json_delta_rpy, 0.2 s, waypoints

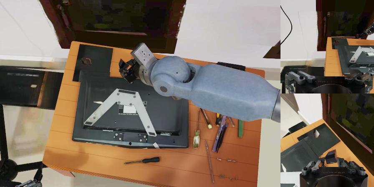R 568 32 88, 45 37 -81, 64 -77 -1, 33. L 292 327 188, 78 -22 -59, -25 -97 4, 103. Camera 153 29 1135, 29 -3 -96, -12 -99 0

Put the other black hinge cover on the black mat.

{"right": {"position": {"x": 25.8, "y": 47.3, "z": -10.0}, "rotation": {"roll": -0.6, "pitch": -0.1, "yaw": 7.4}, "grip": 0.25}}
